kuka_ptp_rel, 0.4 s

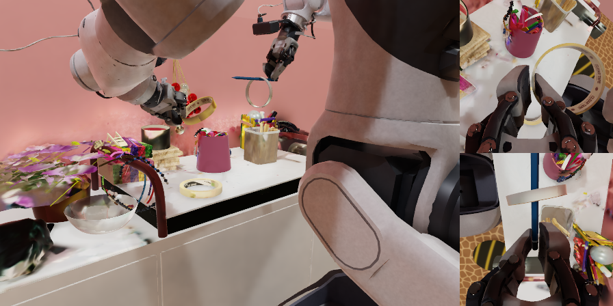R joints -13 -43 9 -102 -7 -36 70, 402 -81 258, 0 46 -89, 100 2 1, 7. L joints 97 -44 -80 -94 25 -47 -34, 387 219 175, 37 -82 -44, -76 -54 37, 4. Camera -312 627 279, 76 -60 -24, -61 -79 1

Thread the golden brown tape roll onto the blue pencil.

R: GRIP(0.0)
L: PTP_REL {A1 -6.99, A2 -4.82, A3 5.00, A4 5.78, A5 -9.54, A6 -2.58, A7 1.85}
L: GRIP(0.0)
